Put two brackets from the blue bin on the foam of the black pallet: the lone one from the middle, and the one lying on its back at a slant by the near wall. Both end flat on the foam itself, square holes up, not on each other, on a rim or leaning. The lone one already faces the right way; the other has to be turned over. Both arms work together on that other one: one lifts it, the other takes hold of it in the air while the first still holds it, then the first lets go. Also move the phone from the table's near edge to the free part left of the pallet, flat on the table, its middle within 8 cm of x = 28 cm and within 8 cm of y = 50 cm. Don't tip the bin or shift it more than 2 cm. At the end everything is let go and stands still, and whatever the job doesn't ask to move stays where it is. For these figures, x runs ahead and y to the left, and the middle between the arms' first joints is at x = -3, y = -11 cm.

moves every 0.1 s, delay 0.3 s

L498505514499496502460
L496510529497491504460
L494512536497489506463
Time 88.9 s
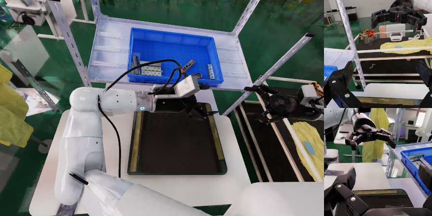C558 R587599326401510514513487598095e694601262 L566604327597511522521512403095e466604257

L496509522498493504483
L495508522499494503494
L493511528498492504500
L492512534497491505500
L495506522499495503500
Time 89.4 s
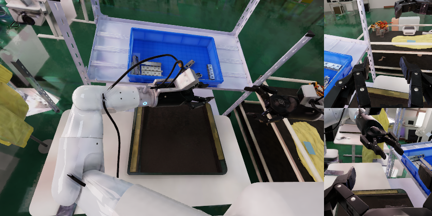C558 R587599326401510514513487598095e694601262 L564607339593517533532510406050e465603257

L495505523499495503500
L494509530498492504500
L492510535498491504500
L496505521499495502500
L496506522499495503500
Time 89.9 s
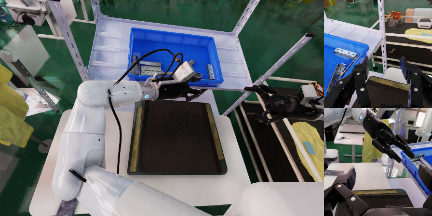C558 R587599326401510514513487598095e694601262 L560612351587524543542508410049e466601259

L495509530498493504500
L494509535498492504500
L498503523499495502500
L498504524499494503500
L497508530498492504500
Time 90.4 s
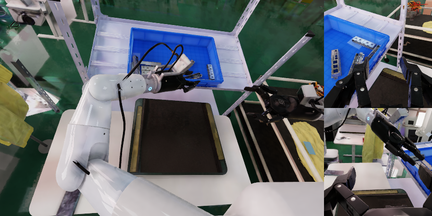C558 R587599326401510514513487598095e694601262 L555618368578532554555508417049e467599264

L497508534498492505500
L500503523499495503500
L501503524499494503500
L499508530498492504500
L501508534498491506500
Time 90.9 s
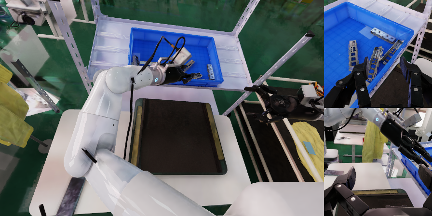C558 R587599326401510514513487598095e694601262 L552622382568539562565508424049e470597271

L503503523499495503500
L506504522500495504500
L503512529497490505500
L507509526499492505500
L514510520500496504500
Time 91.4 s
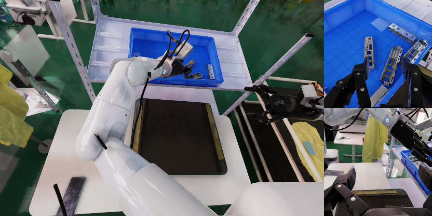C558 R587599326401510514513487598095e694601262 L551625394558545568573509432049e474595278

L515519517499496503500
L512516510499498502500
L510511510
L505512514
L505512514
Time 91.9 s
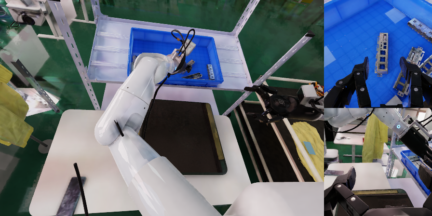C558 R587599326401510514513487598095e694601262 L551632406544551574581512443049e482594286

L506508511
L505506509
L504505507
L504505507
L503504506
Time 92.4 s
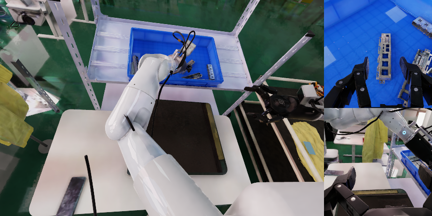C558 R587599326401510514513487598095e694601262 L554637413544552574581512443049e488595290

L503504506
L503503506
L503502504
L503500502
L502499501
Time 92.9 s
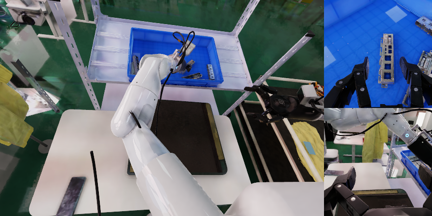C558 R587599326401510514513487598095e694601262 L554640416544552573581513443049e491596292

hold
hold
L505513503496501503500
L509528506492503506500
L511524504492503504500
L511515503496501501500
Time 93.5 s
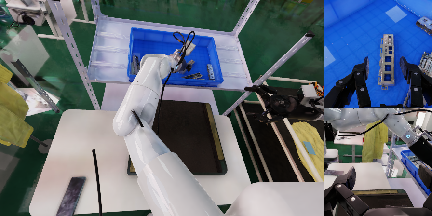C558 R587599326401510514513487598095e694601262 L555641417544553573581512443049e493595293

L508514504
L505518504
L504519503
L504510502499500499460
L503503500499500499460e504497502
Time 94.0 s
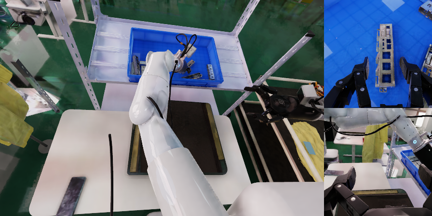C558 R587599326401510514513487598095e694601262 L558651420543560568578513439049e502591299

L502500500499500499463
L499500501500500500474
L499500500500500501474
L500500500500500500474
L498483497
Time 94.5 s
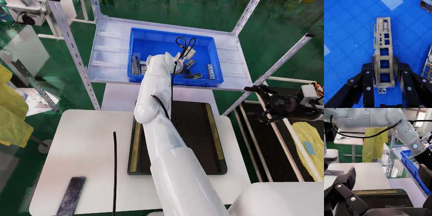C558 R587599326401510514513487598095e694601262 L559655420543561567578511439027e505591300

L497466495
L492450488
L487447480
L487469487
L491489497
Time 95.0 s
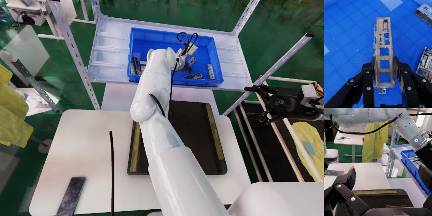C558 R587599326401510514513487598095e694601262 L559646418544561566579509439027e502589300

L496502499
L498501499
L498501499
hold
hold
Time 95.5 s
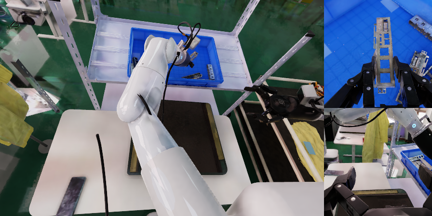C558 R587599326401510514513487598095e694601262 L557636414543560567579511439027e495584298

L499500485499502500490
L499499470499504500490
L497501462498505500490
L496502473498504500490
L496500475499503499490
Re504493498 L498497469499504498490
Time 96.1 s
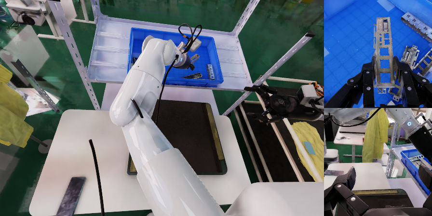C558 R587599326401510514513487598095e694601262 L557635409545561565577511437027e491585295

Re505493498 L498499462498505499490
L496499475499503499490
R501506514497505497460 L495498478499504499490
R502513528494510494460 L492498473498505499490
R503512526496509494460 L493497478498504499490
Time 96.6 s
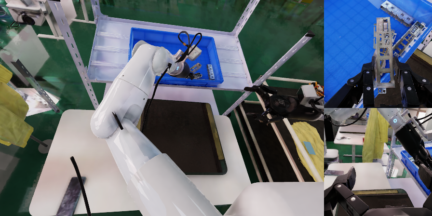C558 R587598326401510514513487598095e695600262 L557635391551563559571508430027e481587288

R506511525496508495469 L493500483498503499490
R508513529495508495482 L494503483498504498490
R510513534496509495491 L493505482498504498490
R506509521497505497500 L494504490
R505509521497505496500 L496507492
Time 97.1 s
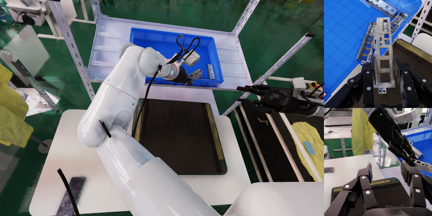C558 R589603338405520526525494597042e697597262 L555635380557564552565505424027e476587283

R506511528495507495500 L498510489499502499490
R508511534496509494500 L498514486499503499490
R505508520498505496500 L498508493
R503508520497505496500 L499513494499501500490
R504511528495508495500 L502518493
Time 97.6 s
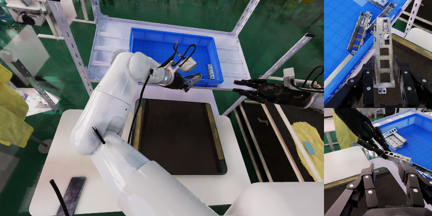C558 R592608352411529536538499593037e696593267 L553640373560564548561503421027e473589279

R505511535496509494500 L502526490498501499490
R502507520498505496500 L499523491
R501507519497505496500 L501526493
R501510526495507495500 L507529494500501500490
R499510532495508494500 L509538491
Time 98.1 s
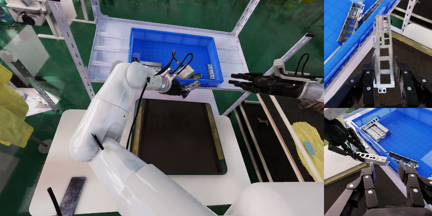C558 R594612366419538545549502587037e694589273 L553647370561564546559502419027e472593276

R500507519497505496500 L507524493
R498507515498504496500 L509525493
R498511519496507495500 L511529496499500500490
R495510523496508493500 L514538492
R496507515498505495500 L511527494
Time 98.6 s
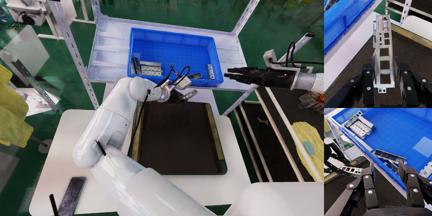C558 R594615377427546550558504581037e690585280 L555660367561565545559501419027e473599273

R495508511497504495500 L511526493
R495513513495507494500 L512530492
R492511515495507493500 L515538488
R495510509497504494500 L512528491
R497511505497504495500 L512526490499499500490
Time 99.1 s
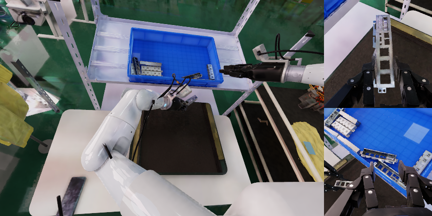C558 R592619386438555555569506572037e683580288 L559672366561565545559501419027e475605272

R498516504495507494500 L514528489
R494516504495507493500 L518534483
R495511502497504495500 L514525487
R500514499497504495500 L513524487498499500490
R503519498495506494500 L515527486
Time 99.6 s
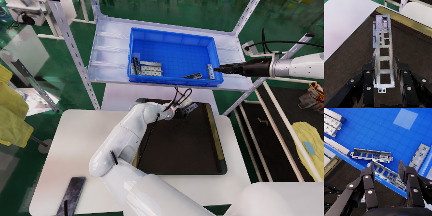C558 R589623392450564558579506561037e674574297 L564686362560566546560502420027e479613269

R499521497495505493500 L520531480
R499515498497503495500 L515522485
R500519507498502496500 L513522485
R500525516498502497500 L514524484500499500490
R499528517498502497500 L517528479
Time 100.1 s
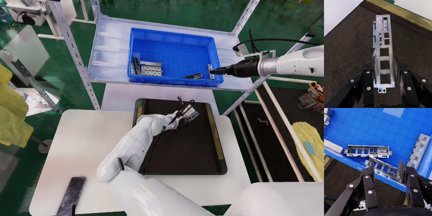C558 R587629393462572558586504552037e664571302 L571700356559567545560501420027e483620265

R500519509 L513517484
R500515508 L510514492
R500517510 L507516497499499501490
R500518508 L508518495
R500515506e496498501 L508514496
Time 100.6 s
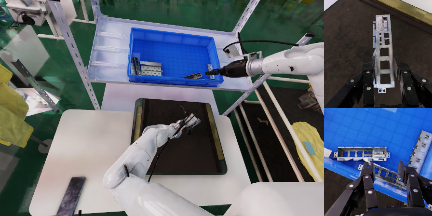C558 R586638399467574558588502547037e656573305 L577711349559567545561501420027e487626261

R501512506e498496501 L506512497e509508495
R501510505 L505509497e508507495
R501508504 L505507498
R501509503 L504507499
R502510503 L503506501
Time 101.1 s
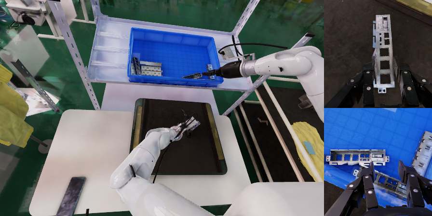C558 R585644404467575558588502547037e653575306 L579718348558568545561501420027e492629260

R501509503 L504506500
R502507501 L503504500
R502504499 L503501499
R503503499
R503503499
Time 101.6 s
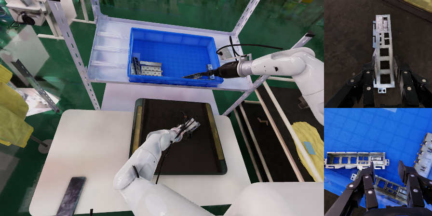C558 R584646406467575558588502547037e651576306 L580721348558568545561501421027e494630260

R503503499
R503503499
R503502500
R502501501
R501500500
hold
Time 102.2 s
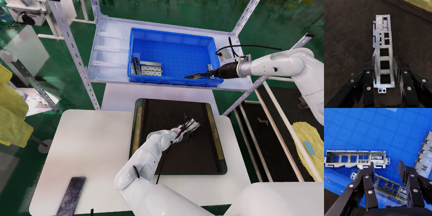C558 R584647405467575558588501548037e651576306 L581721347558568545561500421027e494630260

L500503500
L500506500
L499506500
L499506499
L499507500
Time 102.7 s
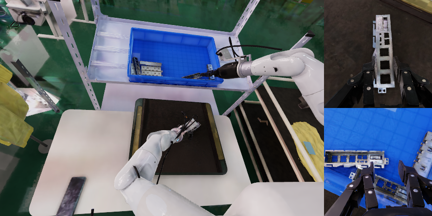C558 R584647406468575558588501548037e651576306 L581721347558568545561501421027e495631260

L499506499
L500506499
L500500500
L500500500
hold
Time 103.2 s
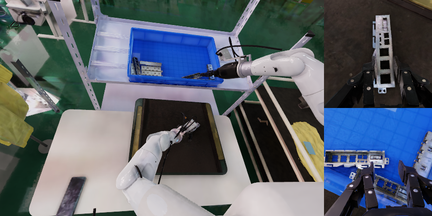C558 R584647405468575558588501548037e651576306 L581723348558568545561501421027e496631260

hold
hold
hold
R498509507499501500500 L499501500501500500531
R496518514498502500500 L499501500501500500531
R493517511 L499501499500500500527
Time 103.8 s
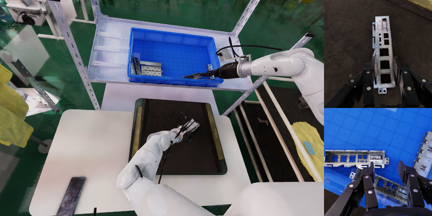C558 R584647405468575558588501548037e651576306 L582723348558568545561500421026e496631260

R492512507 L499501499500500500509
R494509507 L499488500
R494509506 L498476500
R495505503 L497469501502503498500
R496502501 L494468502503504496500
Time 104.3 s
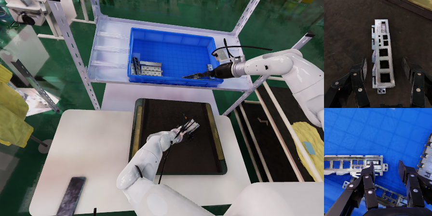C558 R583653410469576557589501547037e645577308 L582724348558567545561501421056e496631260

R498501500500500500463 L488469503503503495500
R498500500500500500463 L488468503503503495500
R498500500500499500475e499494501 L488468504503503494500
R498500500500499500492e499494501 L489467504503503494500
R501491500500500500492 L488469504502502494500
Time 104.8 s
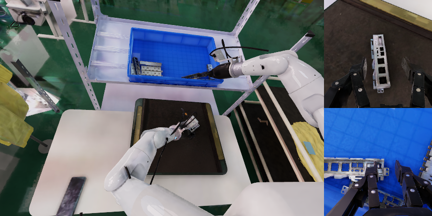C558 R582655412469576557589502546018e642577308 L580709346564563544557499418056e487626259

R502481501500500500492 L488470502503503495500
R500470498 L488469502503503495500
R499465495 L489469501502504494500
R499460492 L489469502502504494500
R500458490 L489467504503503494500
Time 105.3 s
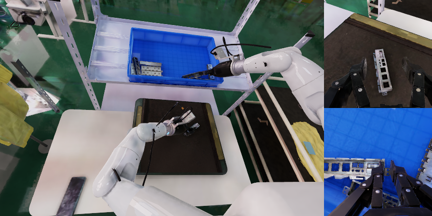C558 R582651411469576557588501547010e642574308 L576693347573554542551498414056e481623257

R500474493 L493479504502501497500
R500492497 L496492504
R500502498 L499497503
L499498502
L499498502
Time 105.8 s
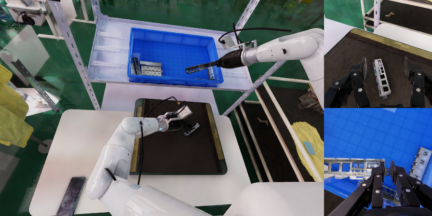C558 R582634408468576557588501547010e645565308 L572681347579547540546497412056e478620257

L499498501
L500498501
hold
hold
hold
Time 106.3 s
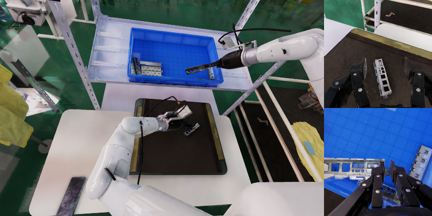C558 R582635408468576557588502547010e646565308 L572681347579547540546497411056e478620257

R497499489496501507492 L497490499500501498500
R494497478493502515492 L494480496500502496500
R496497473491503518492 L491476496500502495500
R496498472491503518492 L490476496499502495500
R494496472492503519492 L491477496499502495500
R495496472492502519492 L491476496500502496500
R495496473492502518492 L491476495499502496500
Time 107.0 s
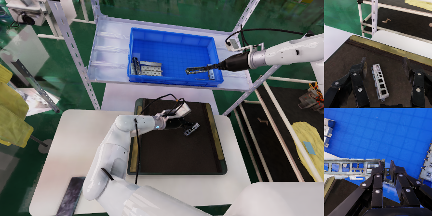C558 R580633399455574550587523544010e655568306 L570673345583542538544495410056e476618257

R494496473492503518492 L491475496499502495500
R494498472491503519492 L491475497499502495500
R495499473491502519492 L491475496499502495500
R495499473492502518492 L491475496500502495500
R494499473492503518492 L491475496500502496500
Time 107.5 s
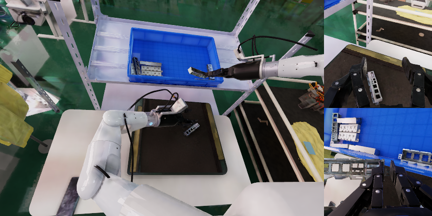C558 R576631385434563542575556534010e669579298 L567661342587535534540490409056e474615258

R495501473491503518492 L491475495499502496500
R495502473491502518492 L491474496499502495500
R494502473492502519492 L491475496499502495500
R494502473492503519492 L492475496500502495500
R495503473491503518492 L492474496500502495500
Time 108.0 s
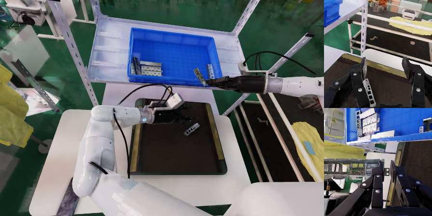C558 R573631373420547536557579522010e678591289 L563650340591529531535487407056e472611260

R495502473491502518492 L491475496500502495500
R495502473491502519492 L491474496500502495500
R494503473491503519492 L492474496499502495500e494486506
R493503472491502519492 L492474496499502495500e494485506
R493502472491502519492 L491477495499502496500
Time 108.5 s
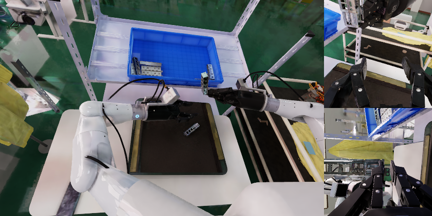C558 R570632358409523534526596506009e682609273 L559637337594520526530482406056e471608263

R493501472491502519492 L491477494499502496500
R493502472491502519492 L492477494499503496500
R494502473491502519492 L494477494499503496500
R494502473491502518492 L495478496499502496500
R496500483494501511492 L496487498
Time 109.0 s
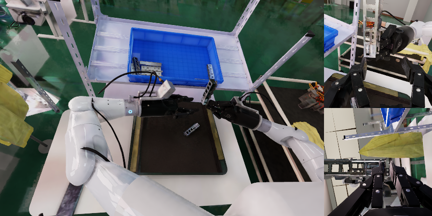C558 R568634344407498536494599490009e677624258 L555624334597512523525479405056e469602266

R498499489497501507492 L505494500
R500498493498501506492 L512496501
R497501490497500506492 L515495500
R499499493498501505492 L511497499
R499499494498501504492 L508499499
